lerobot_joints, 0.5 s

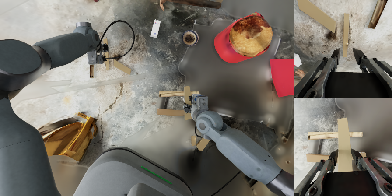R joints -8 67 -76 81 102 -29 38, 419 -13 72, 22 15 -96, 52 -85 -1, 42. L joints -9 -38 106 -55 30 -23 15, 451 546 82, 14 9 -99, -56 83 0, 39. Camera 295 184 1011, 5 2 -100, 47 -88 0
{"right_j1.pos": -7.9, "right_j2.pos": 66.8, "right_j3.pos": -76.1, "right_j4.pos": 80.5, "right_j5.pos": 102.0, "right_j6.pos": -28.8, "right_j7.pos": 38.1, "right_grip.pos": 41, "left_j1.pos": -9.3, "left_j2.pos": -37.7, "left_j3.pos": 106.0, "left_j4.pos": -54.7, "left_j5.pos": 29.9, "left_j6.pos": -22.7, "left_j7.pos": 15.2, "left_grip.pos": 38}

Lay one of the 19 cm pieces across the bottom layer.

{"right_j1.pos": -9.3, "right_j2.pos": 69.4, "right_j3.pos": -76.8, "right_j4.pos": 76.0, "right_j5.pos": 100.6, "right_j6.pos": -28.1, "right_j7.pos": 36.1, "right_grip.pos": 0, "left_j1.pos": -0.9, "left_j2.pos": -44.3, "left_j3.pos": 105.2, "left_j4.pos": -42.5, "left_j5.pos": 27.7, "left_j6.pos": -24.3, "left_j7.pos": 9.8, "left_grip.pos": 37}
